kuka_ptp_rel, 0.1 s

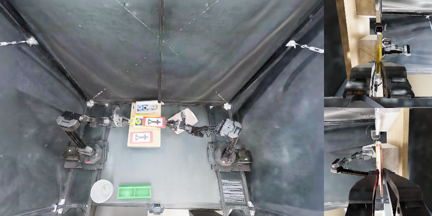R joints -34 17 49 -20 -68 99, 210 -36 141, 28 96 -1, -2 -1 -100, 3. L joints 78 13 60 -102 84 72, 211 200 142, 0 -100 -2, 2 -2 100, 5. Camera -164 1 1135, 44 -2 -90, 1 -100 3

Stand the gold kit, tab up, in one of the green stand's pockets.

R: PTP_REL {A1 0.19, A2 0.24, A3 -0.56, A4 0.17, A5 0.34, A6 0.03}
R: GRIP(0.0)
L: GRIP(0.0)
